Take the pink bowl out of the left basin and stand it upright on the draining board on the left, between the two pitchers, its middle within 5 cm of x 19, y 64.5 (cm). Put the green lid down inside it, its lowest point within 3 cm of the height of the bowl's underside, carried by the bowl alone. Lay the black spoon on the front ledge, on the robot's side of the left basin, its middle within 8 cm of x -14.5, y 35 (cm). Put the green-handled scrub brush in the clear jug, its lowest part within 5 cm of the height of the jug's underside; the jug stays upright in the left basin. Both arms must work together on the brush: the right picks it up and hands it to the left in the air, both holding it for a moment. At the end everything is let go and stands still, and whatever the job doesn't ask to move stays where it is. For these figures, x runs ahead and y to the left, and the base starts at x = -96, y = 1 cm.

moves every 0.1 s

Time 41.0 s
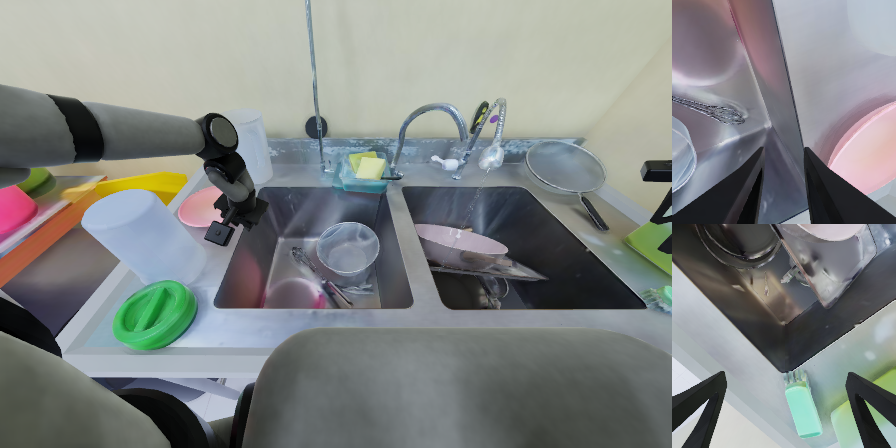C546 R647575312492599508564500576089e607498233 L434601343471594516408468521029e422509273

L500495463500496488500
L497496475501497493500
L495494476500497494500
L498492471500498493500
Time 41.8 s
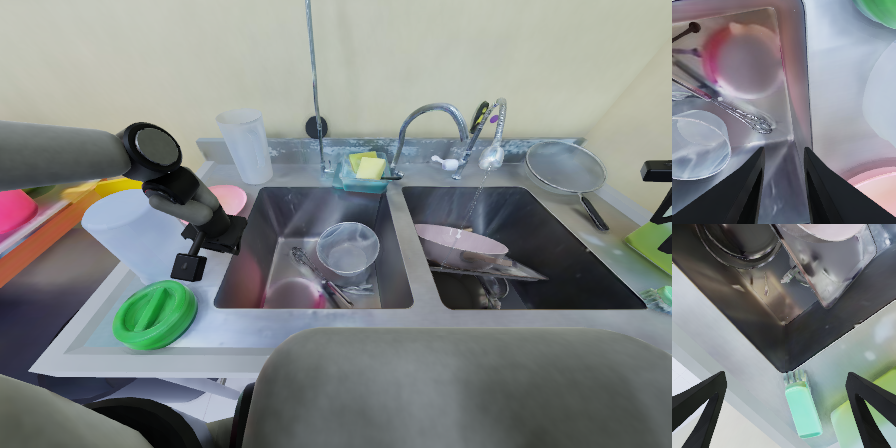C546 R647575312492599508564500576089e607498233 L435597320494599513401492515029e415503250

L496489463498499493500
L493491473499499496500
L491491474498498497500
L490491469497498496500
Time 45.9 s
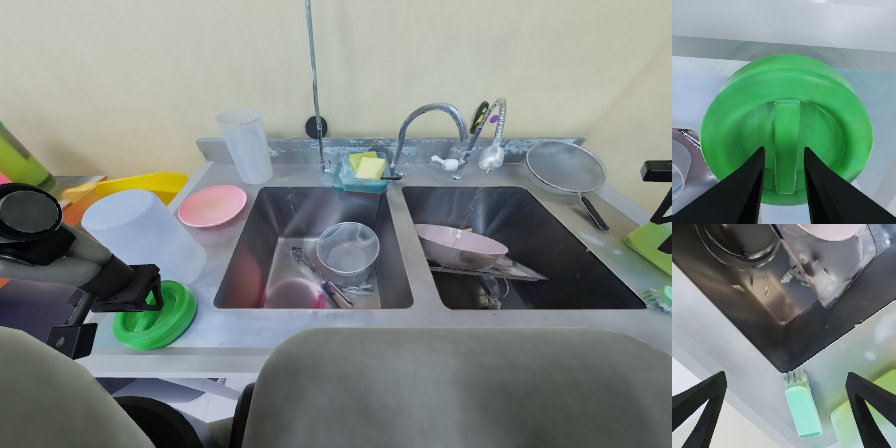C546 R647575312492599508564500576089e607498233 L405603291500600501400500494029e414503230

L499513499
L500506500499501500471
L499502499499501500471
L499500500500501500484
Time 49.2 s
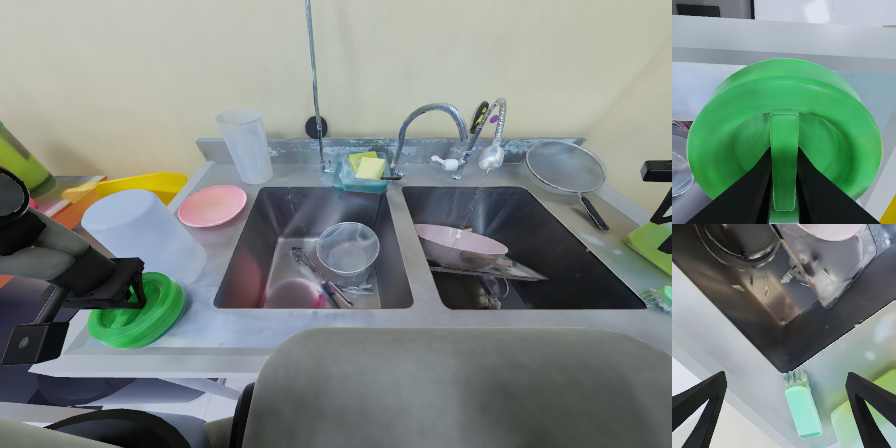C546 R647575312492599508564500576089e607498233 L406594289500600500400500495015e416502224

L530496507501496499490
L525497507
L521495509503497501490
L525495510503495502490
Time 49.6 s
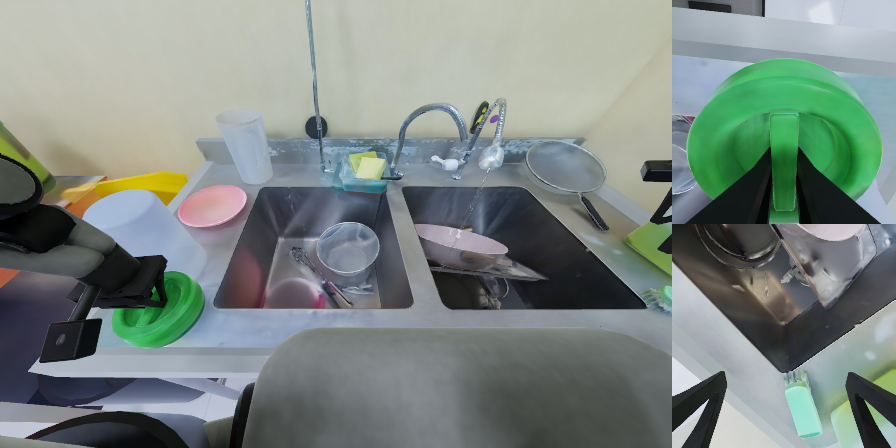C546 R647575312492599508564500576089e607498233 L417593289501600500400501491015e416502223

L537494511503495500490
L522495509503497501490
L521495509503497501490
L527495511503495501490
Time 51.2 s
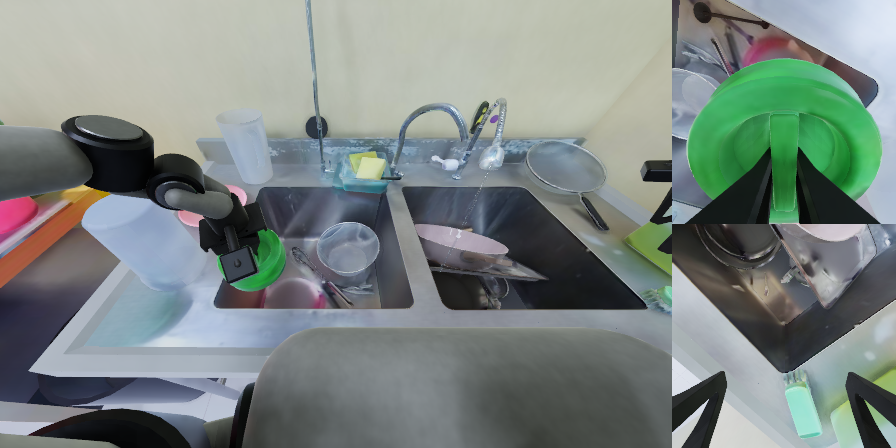C546 R647575312492599508564500576089e607498233 L452587314503600508410506456015e415501239

L496496540498486500490
L499499524498492501490
L498500522497492501490
L494498529497489500490e498508525
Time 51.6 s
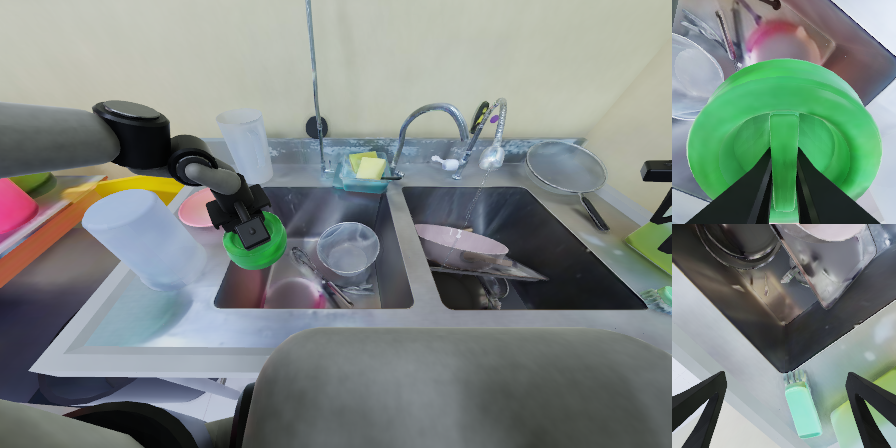C546 R647575312492599508564500576089e607498233 L451586326502600507417506444015e415502248

L492495539498486500490e498510530
L496501522496491500490
L496504520495491500490
L495499529496489500490
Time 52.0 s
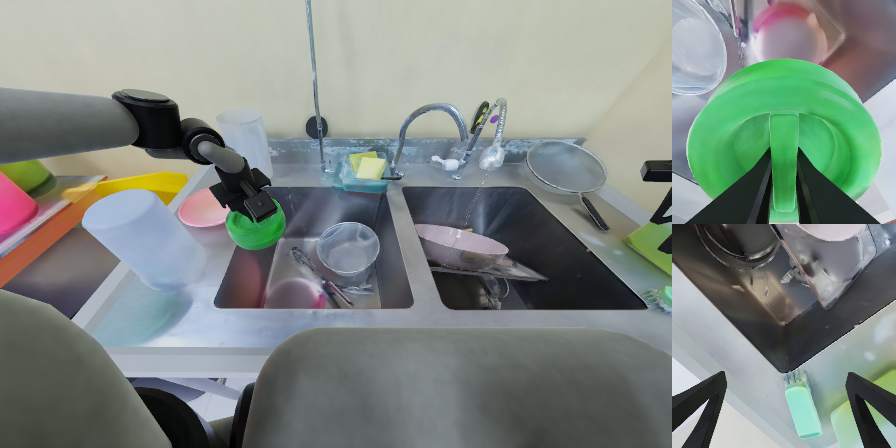C546 R647575312492599508564500576089e607498233 L448585338502600504426504433015e415505257

L493496538497487500490
L498498524498491500490
L498501522497491499490
L495498529496489499490
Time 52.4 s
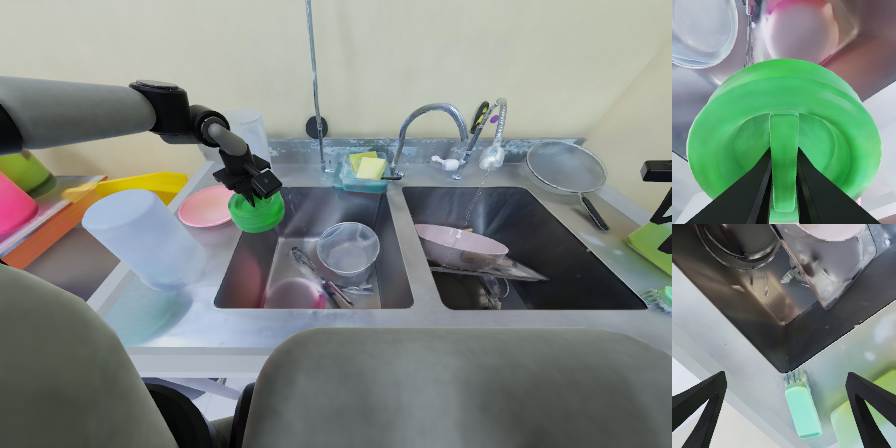C546 R647575312492599508564500576089e607498233 L446583350502600503437504423015e417508266

L491498537496486500490
L497499521497491500490
L495502517497491499490
L486501523497487499490
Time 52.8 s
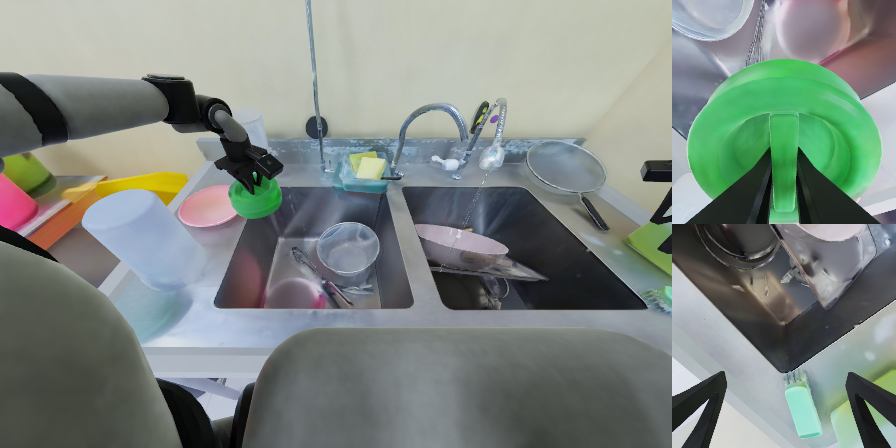C546 R647575312492599508564500576089e607498233 L442583360502600502449502414015e419511274

L482501526497486500490
L480503519497486500490
L477505517497486500490
L475505515498486500490
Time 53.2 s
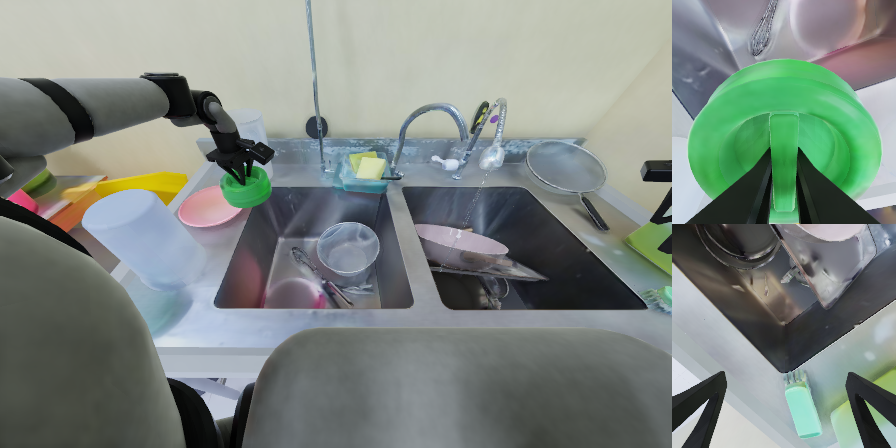C546 R647575312492599508564500576089e607498233 L432583369502600501467502406015e421515280

L471506509498487500490
L469508506498487501490
L465508505497486501490
L478506502497491501490
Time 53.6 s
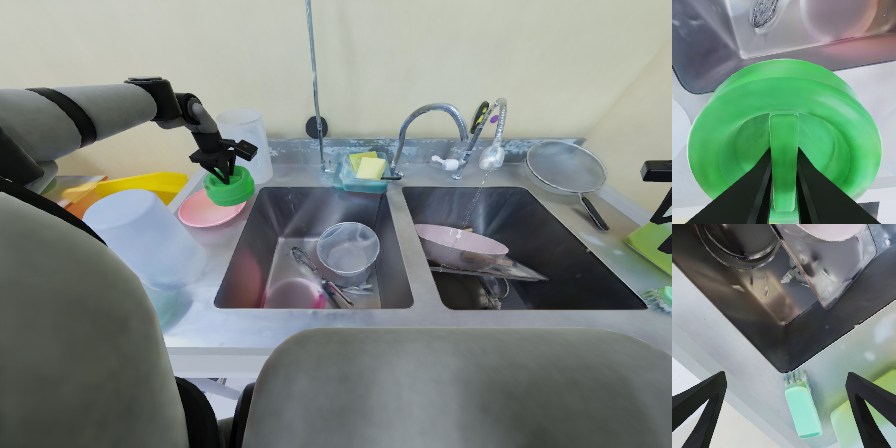C546 R647575312492599508564500576089e607498233 L419585373501600501483501401015e422517282

L480506501498492500490
L475506502499490500490
L463508502498486501490
L474508499498490501490
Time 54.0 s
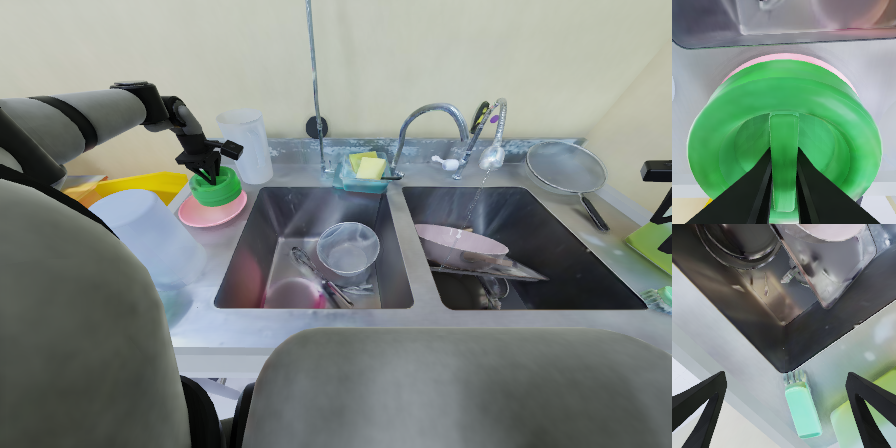C546 R647575312492599508564500576089e607498233 L407587374500600501497501400015e423520285

L483515499498493500490
L491521502498495500490
L488524501498494500490
L492519500499496500490
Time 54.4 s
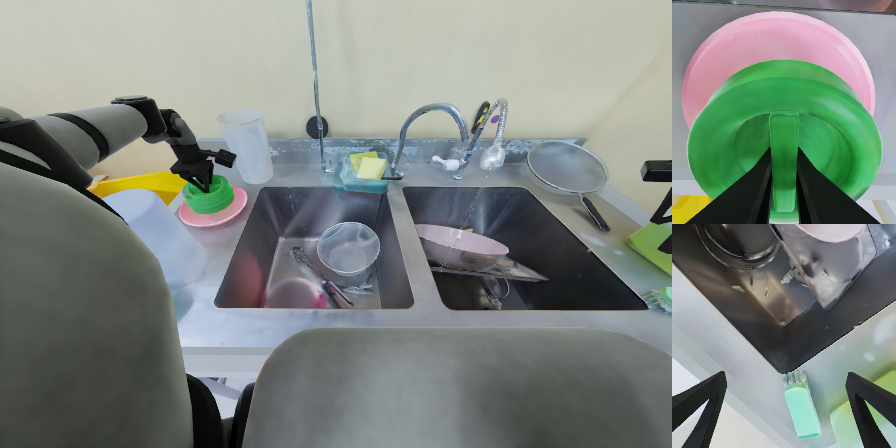C546 R647575312492599508564500576089e607498233 L401594373499600499504499400015e424524287

L499514502
L502512502
L503511502
L502512500e506502506
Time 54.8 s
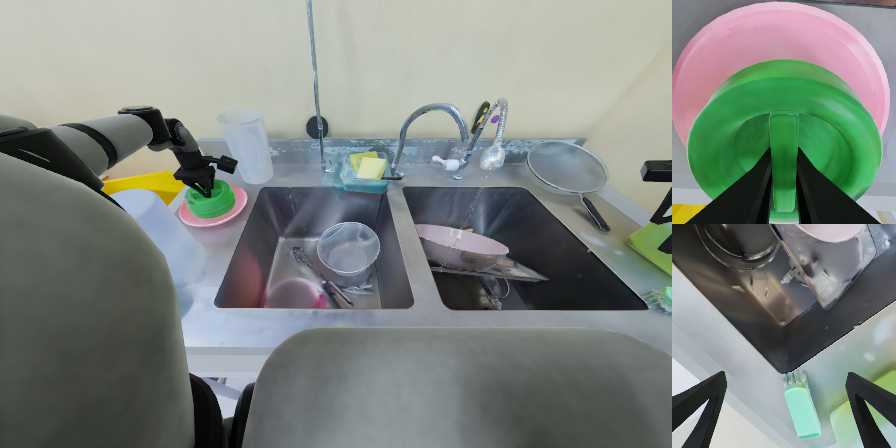C546 R647575312492599508564500576089e607498233 L401598374498600499506499400015e425526288

L501510500e506501506
L502509500
L506506503
L505507503
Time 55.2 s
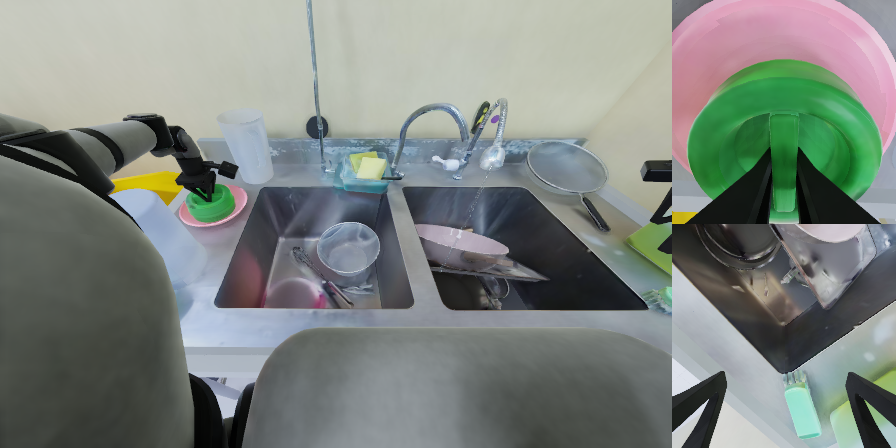C546 R647575312492599508564500576089e607498233 L400601374498600499506499400015e426526289

L504504502
L503503501
L503501501
L503501501
L503501501
L503501501
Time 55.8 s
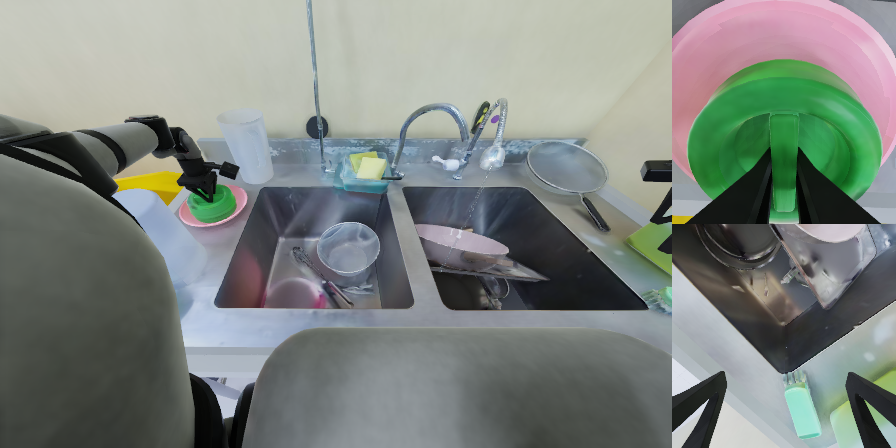C546 R647575312492599508564500576089e607498233 L401602374498600499506499400015e426527290

L503501501
L502501500
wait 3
L501500499500500499518
L501500500500500500518
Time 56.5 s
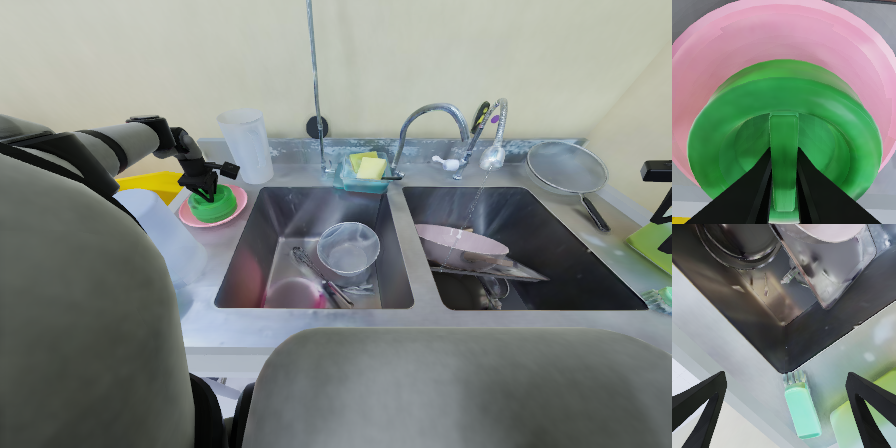C546 R647575312492599508564500576089e607498233 L401602374499600499506499400022e426527290

L499500500500500500516
L499498500
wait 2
L499498500
L499486500
L499474500
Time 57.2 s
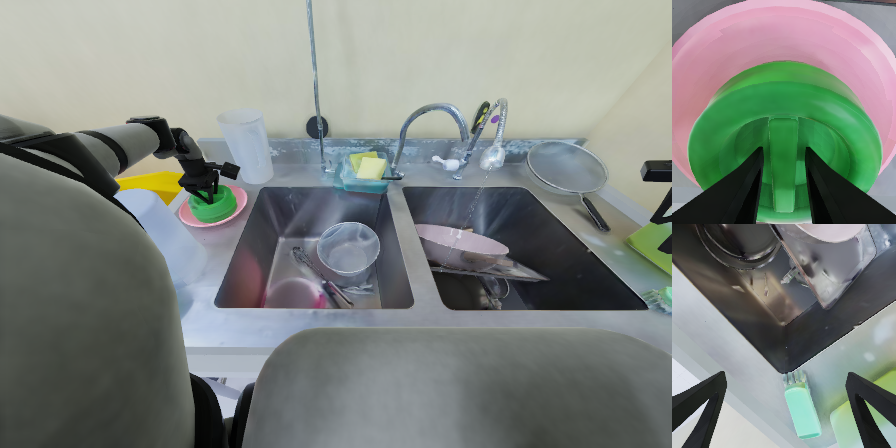C546 R647575312492599508564500576089e607498233 L402602374499600500505500400031e426526290

L507465499499502499500
L512460497499504499500
L522475494499508498500
L530488493498510497500
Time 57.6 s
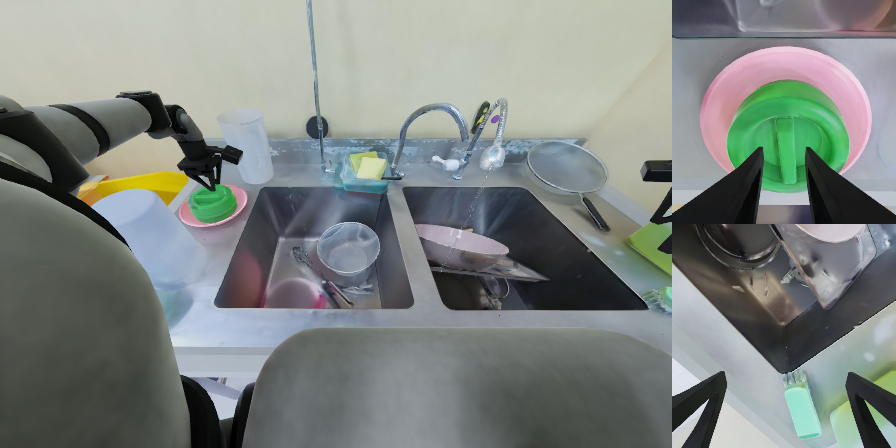C546 R647575312492599508564500576089e607498233 L410591375502600500497500400031e425521287

L534496492497511497500
L522497493498508498500
L522499492498507498500
L525498490499508498500
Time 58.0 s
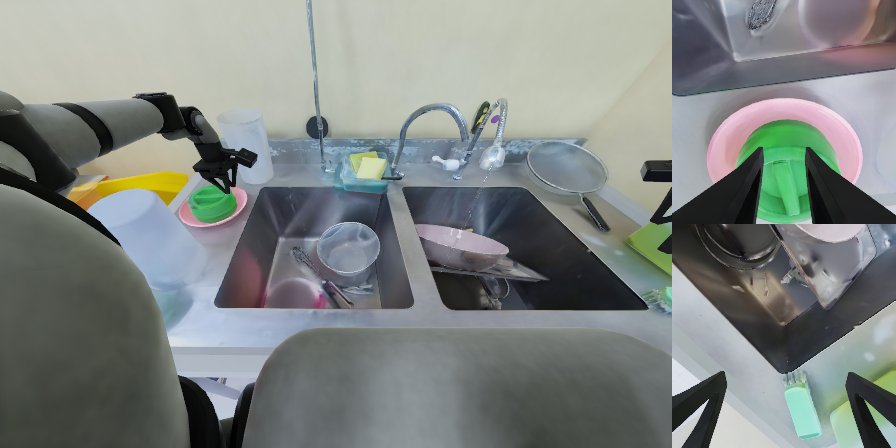C546 R647575312492599508564500576089e607498233 L421592372505600497485497401031e424520285

L534501489499510498500
L525499494500507498500
L521501493500505499500
L522506489500504499500
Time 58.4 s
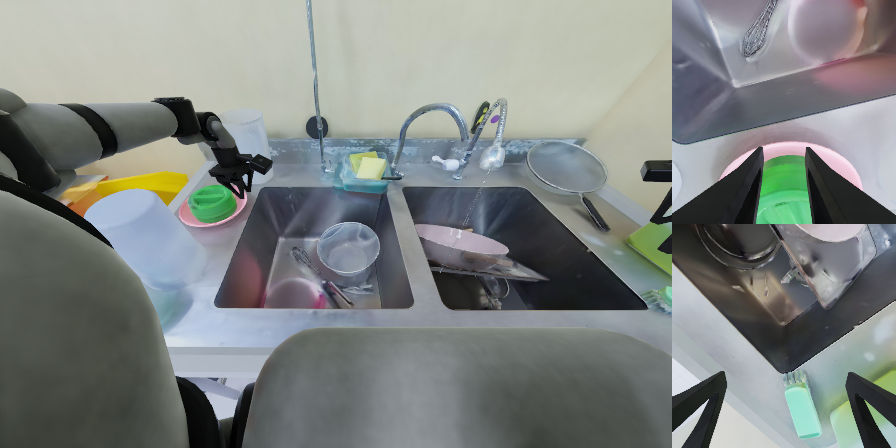C546 R647575312492599508564500576089e607498233 L432594368507600495473497404031e423519283

L532510485500506498500
L522505491501504499500
L517505490501502500500
L518509487501501500500
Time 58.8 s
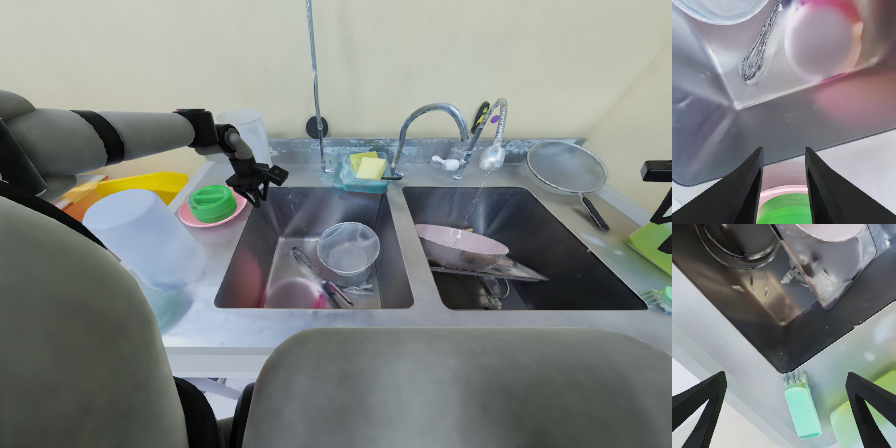C546 R647575312492599508564500576089e607498233 L443599363509599495467498406031e422518282

L526514482500503500500
L520509488
L518507490501502500500
L521509489501502500500
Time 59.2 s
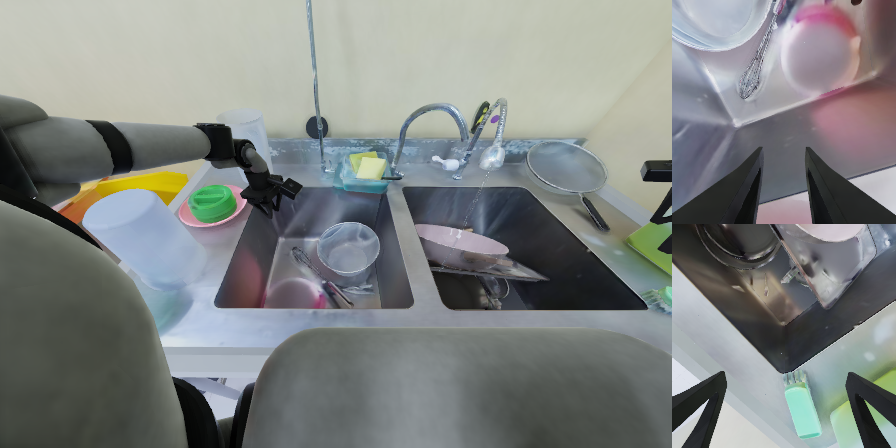C546 R647575312492599508564500576089e607498233 L452604358509599495463498407031e422518281

L528515483500503499500
L519510488
L518510489501502500500
L523512487501503500500
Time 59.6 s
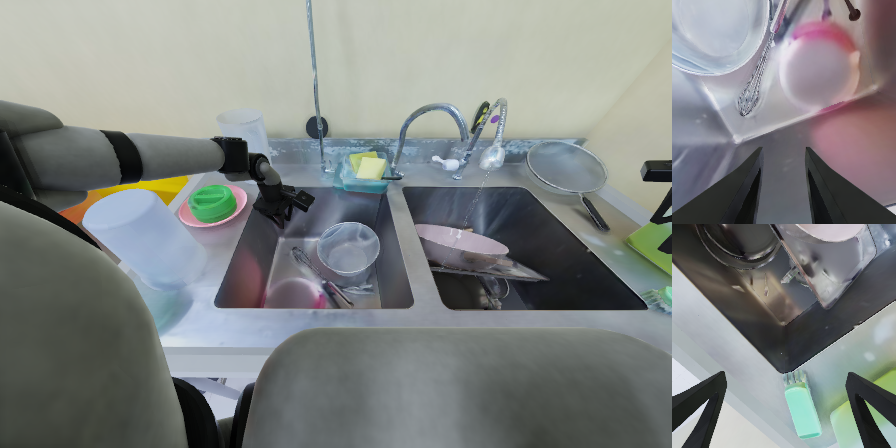C546 R647575312492599508564500576089e607498233 L460609353510599495460500408031e422519280

L530516482500504500500
L523510489
L521511489501503500500
L523514487501503500500
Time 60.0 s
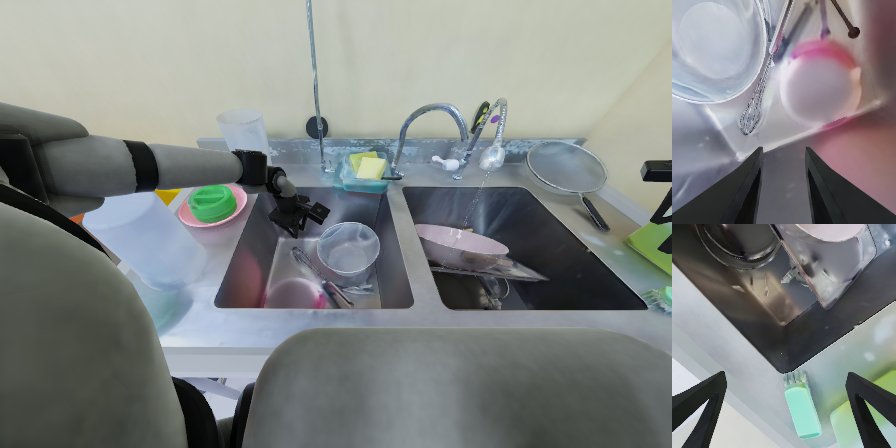C546 R647575312492599508564500576089e607498233 L470614348511599496457501410031e423520282

L530518481500504500500
L524513486500503500500
L522512488500503500500
L523514487501503500500
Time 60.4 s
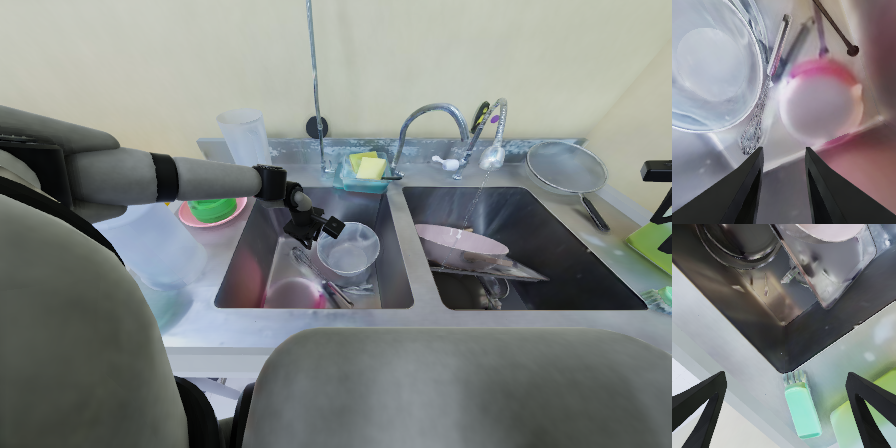C546 R647575312492599508564500576089e607498233 L479620343511599496453502412031e425523284

L530518481500504500500
L524513485500503500500
L520514489500503500500
L520519488501503499500
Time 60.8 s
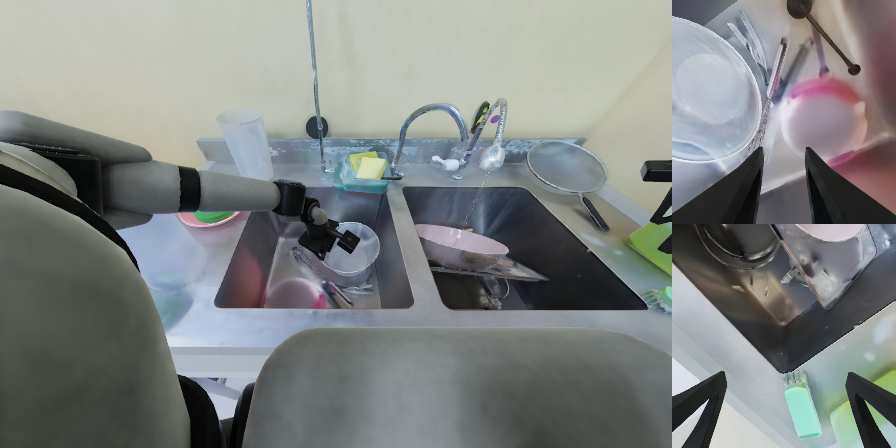C546 R647575312492599508564500576089e607498233 L488626337512599496449503414031e427527288

L525525483500503499500e506522509
L519518486
L517520487500502499500
L514525489502501498500
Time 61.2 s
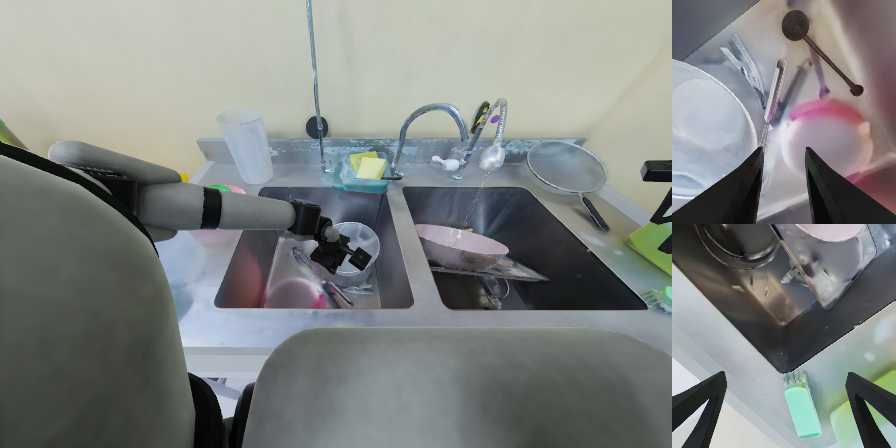C546 R647575312492599508564500576089e607498233 L496634332514599496446504416031e429534290

L516530488501501497500
L509526488
L504526493501500499500
L503529495502500498500
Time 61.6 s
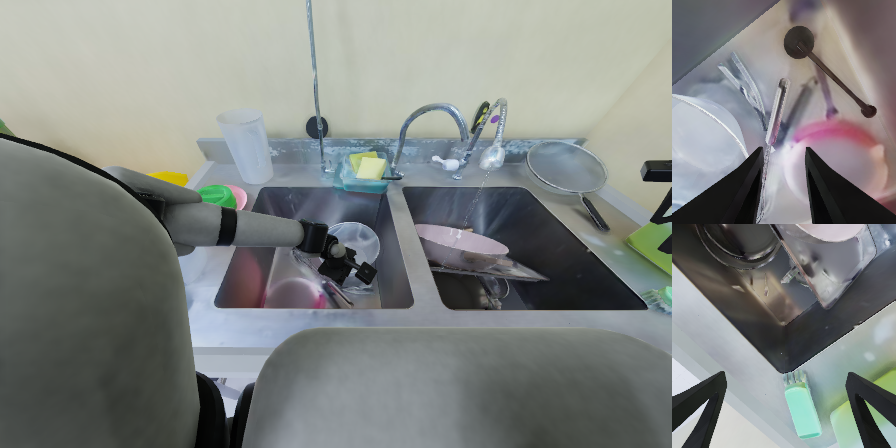C546 R647575312492599508564500576089e607498233 L500645329518598497446508416031e431542292

L501531494501499498500
L501528491
L503514495
L502511497500501498500
